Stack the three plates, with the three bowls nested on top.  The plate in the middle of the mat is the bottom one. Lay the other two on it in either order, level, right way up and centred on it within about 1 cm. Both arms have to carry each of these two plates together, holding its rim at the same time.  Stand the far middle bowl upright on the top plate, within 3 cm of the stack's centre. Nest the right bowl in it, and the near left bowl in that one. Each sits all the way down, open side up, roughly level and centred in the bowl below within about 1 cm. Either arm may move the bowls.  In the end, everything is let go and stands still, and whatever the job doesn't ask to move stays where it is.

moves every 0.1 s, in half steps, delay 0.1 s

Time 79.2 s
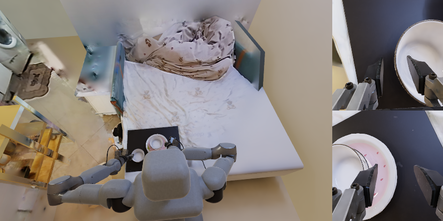C557 R503825375492586551594523475050e600752328 L420846357520585549598482491026e363718271

R492496499 L504500500500500498480
R494496499
R494496499
R494496501
R512490501502498502500 L502490502
R530484501506498501500 L504478502
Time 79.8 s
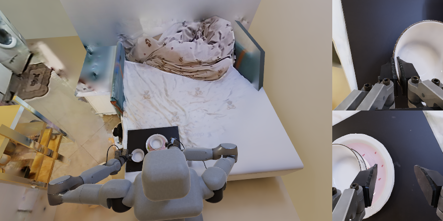C557 R505825375491585551594524476050e603751326 L420846357521585549598481491004e363717271

R538476503508500501500 L509464507
R532472499506500501500 L518452517
R526464500506500501500 L524446520
R520458502508498501500 L526446520
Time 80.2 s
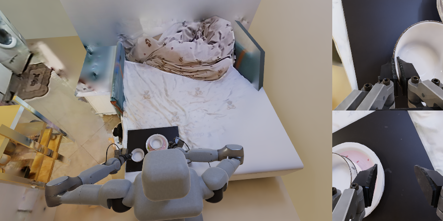C557 R513820375492583555594525476050e609747323 L422839357520586548598482491004e363715269

R508470503506498501500 L520464516
R500486502 L511482513
R496494502 L505494506
R498494504 L505494506
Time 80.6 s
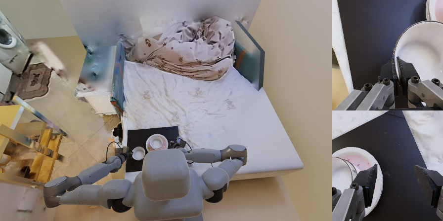C557 R514817375492582557594525477050e612745322 L424836359521585548598482491004e362714269

R498494504 L505494506
R496494504 L505494506
R496494502 L505494506
R496494502 L503494506
R496494502 L503496506
R496494502 L502498502
R496494502
R498496504
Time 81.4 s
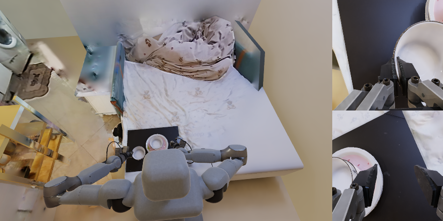C557 R514817375491582557594526478050e612745322 L424835359521585549598482491004e362714269

hold
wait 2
L515476511
L530456521
L551428536
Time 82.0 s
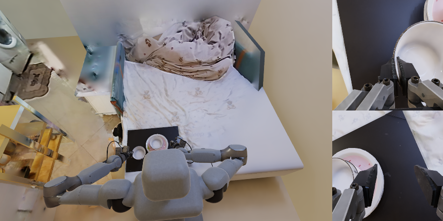C557 R514816375491581557594526478050e612745322 L426831361520585548598482491004e362714270

L562416541
L579416549
L585426555
L581456549
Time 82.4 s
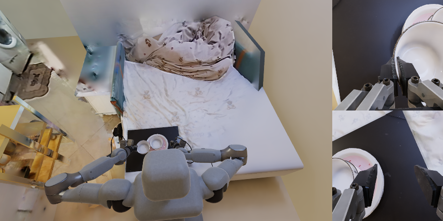C557 R514816375491581557594526478050e612745322 L440817369520586548598482492004e364718276

L572480546e521558552
L564496538e527560552
L536500525
L532516521502500502497
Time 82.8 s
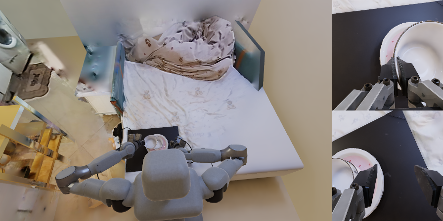C557 R514816375491581557594526478050e612745322 L452814376521585549598481490004e367726285

L539530529
L552532523
L527538516
L511542509
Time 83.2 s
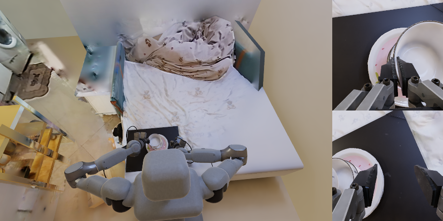C557 R514816375491581557594526478050e612745322 L461818382520584550598482490004e372734293

L506542503
L504530502
L502524500
L500522500
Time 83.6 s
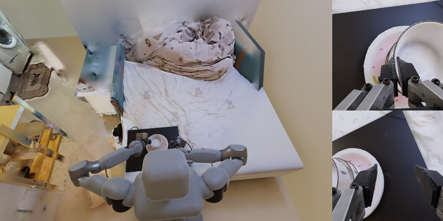C557 R514816375491581557594526478050e612745322 L462824383520584550598483490004e374737295

L500522498
L498520498
L498516498
L500516500e505514493
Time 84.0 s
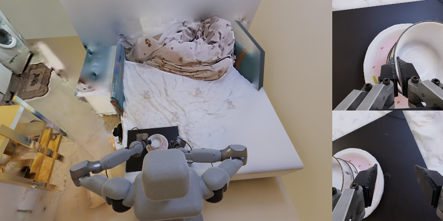C557 R514816375491581557594526478050e612745322 L462827383520584550598483490004e375738295

L500516500e505514493
L500514498
L500508500500500500514
L500504502500500498510
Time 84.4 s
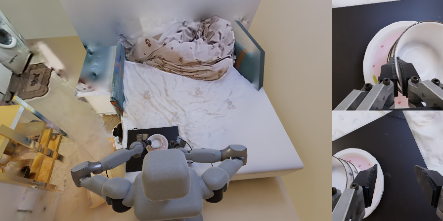C557 R514816375491581557594526478050e612745322 L462829383520585550598483490004e376740294

L500504500500500500507
L494506499
L496506498
L498506496
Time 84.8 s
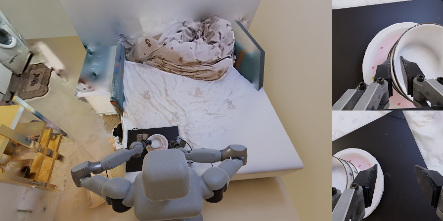C557 R514816375491581557594526478050e612745322 L462829383520584550598482490012e375739294

L498506496
L498506496
L498506496
L498506496
L498504498
L498504498
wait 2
L495484488
L490466477
L483444467500500498519
L479430464500500498519
L460422461502500500532
